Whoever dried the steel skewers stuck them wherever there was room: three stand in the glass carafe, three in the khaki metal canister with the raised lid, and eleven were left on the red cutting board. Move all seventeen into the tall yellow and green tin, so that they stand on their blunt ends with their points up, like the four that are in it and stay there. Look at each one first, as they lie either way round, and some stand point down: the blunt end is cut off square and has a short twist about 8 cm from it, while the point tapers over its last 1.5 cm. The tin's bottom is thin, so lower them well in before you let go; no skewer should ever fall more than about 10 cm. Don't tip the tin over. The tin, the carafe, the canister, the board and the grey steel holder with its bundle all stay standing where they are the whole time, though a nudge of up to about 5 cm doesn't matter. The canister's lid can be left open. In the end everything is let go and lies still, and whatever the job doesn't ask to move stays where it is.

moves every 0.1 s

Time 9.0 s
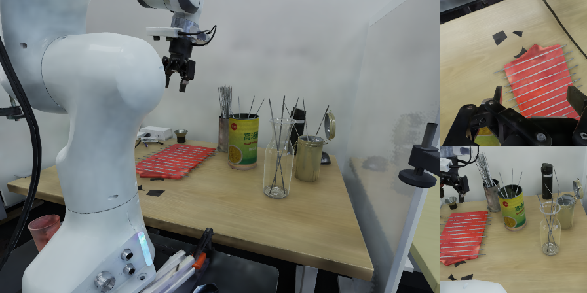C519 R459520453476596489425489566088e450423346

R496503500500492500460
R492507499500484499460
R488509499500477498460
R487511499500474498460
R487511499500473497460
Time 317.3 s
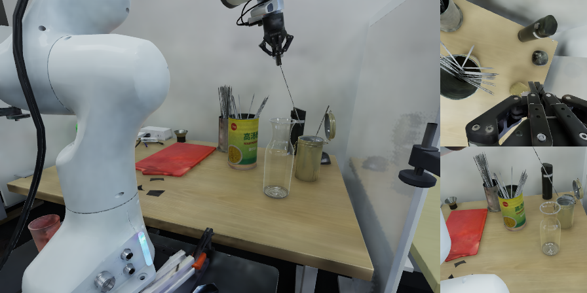C519 R557496488525595517597474501004e468438381

R457506490497491497496
R455506490497490497496
R454506490496490496496
R450506489495489496496
R457506491497491497496
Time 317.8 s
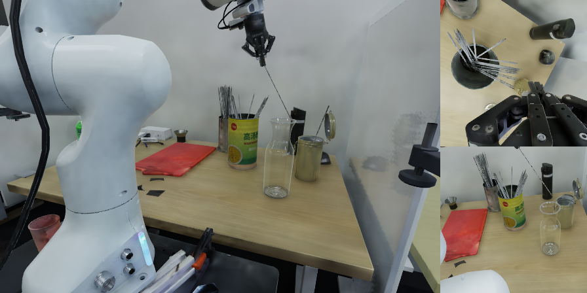C519 R541497488528595512594470514004e462433375

R456506490497490497496
R455507489496490497496
R451507488495489496496
R458506489496490497496
R456507488495490497496
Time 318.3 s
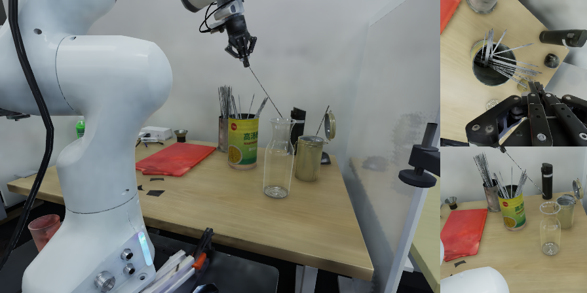C519 R526498488532594510591467526004e458430371

R455507486494490497496
R451507485493489497496
R459506486494491498496
R458506487494491498496
R457507487494490497496
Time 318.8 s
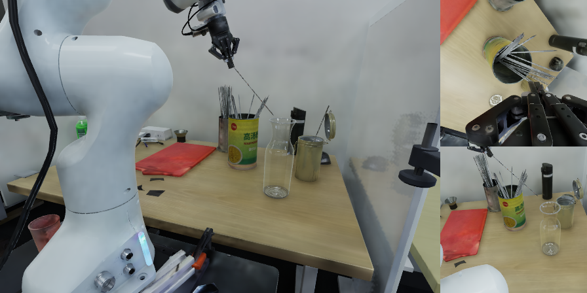C519 R511499488534594507586466539004e455429368

R453507487493489496496
R460507487495491497496
R460509487494490497496
R459510486494489496496
R455512486493488496496
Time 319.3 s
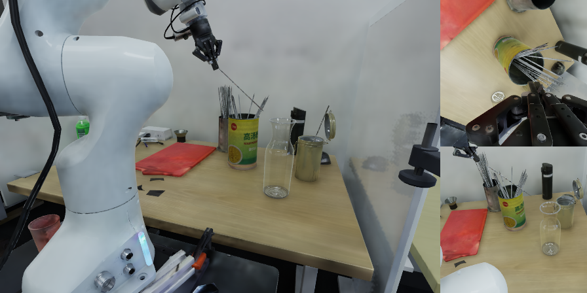C519 R495500488538592504579465551004e452428367

R463511487494490497496
R462513487493490497496
R463515487493489496496
R459518488492488495496
R466516489493489496497
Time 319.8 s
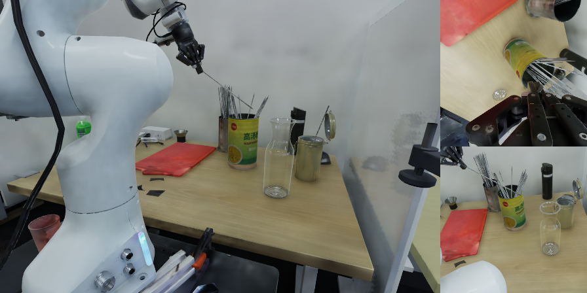C519 R480504486542591502571466562004e449428367

R466520490493489496497
R466523491493488495496
R463528492492487495497
R470525493492489495497
R471527493492489495497
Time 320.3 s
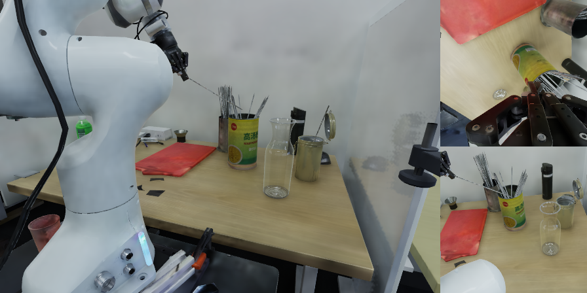C519 R466511486546589500561468573004e446429368

R471529494492488495496
R468533494491487495497
R474528493492488496497
R475530493492488495497
R476533494491487495497
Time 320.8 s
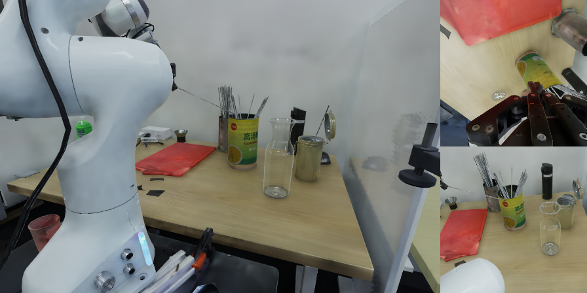C519 R455520485550586499551471581004e442431372

R474537494491486495497
R479532494492488495497
R479534495492488495497
R478536496492487495497
R476540496491486495497
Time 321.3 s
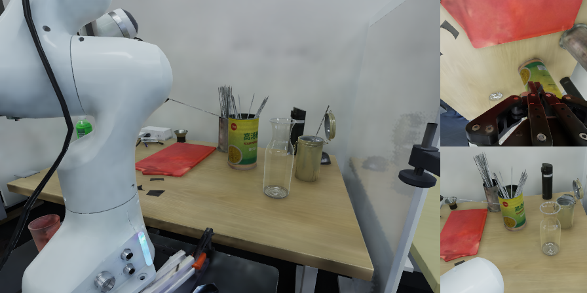C519 R446532484555583497540477589004e438435377

R481533497493488496497
R480535498493487496497
R479536500493487496497
R476540501492485496497
R479534502494487497497
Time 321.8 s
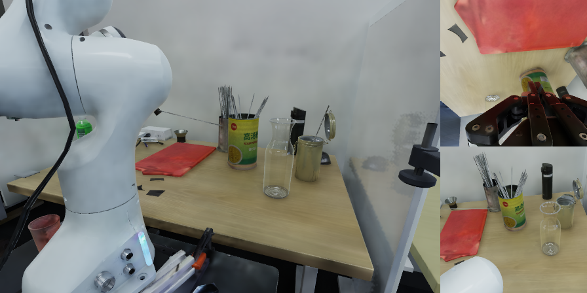C519 R437544483560580497528483594004e433439383

R478535503493487497497
R477536504493487497497
R475539505492486496497
R479533505494487497497
R478536505493487496497
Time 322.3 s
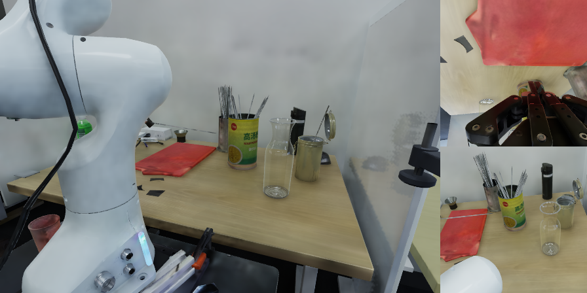C519 R429557482563578498517489598004e428445388

R478538505493486496497
R475541505492485496497
R480535504493487496497
R482538504494489497497
R484540505494489497497
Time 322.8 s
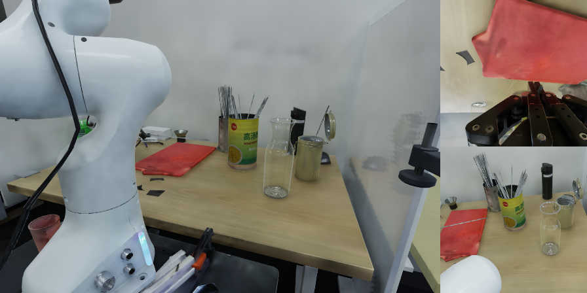C519 R422570482566575499506495600004e422453394

R485543505494489497497
R487538505495490497497
R490536505496492498497
R493531505498494499497
R495528505498495500497
